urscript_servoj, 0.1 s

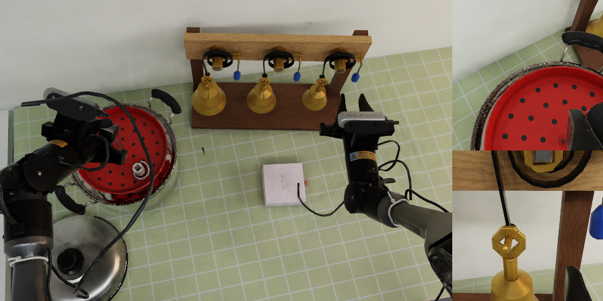R joints 21 106 -41 35 -56 -17, 457 -247 159, 97 -17 -18, -17 -99 2, 32. L joints 3 89 -81 -28 51 45, 425 238 265, 60 -35 -72, -50 -87 0, 26. Camera 95 74 987, 33 -5 -94, -15 -99 0
servoj([0.3589, 1.8425, -0.7112, 0.6084, -0.9825, -0.3044]) # right
rq_move(173) # right
servoj([0.0499, 1.5453, -1.4095, -0.4866, 0.8872, 0.7906]) # left
rq_move(190) # left

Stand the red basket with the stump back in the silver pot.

rq_move(172) # right
servoj([0.0510, 1.5515, -1.3180, -0.5294, 0.7937, 0.8525]) # left
rq_move(255) # left
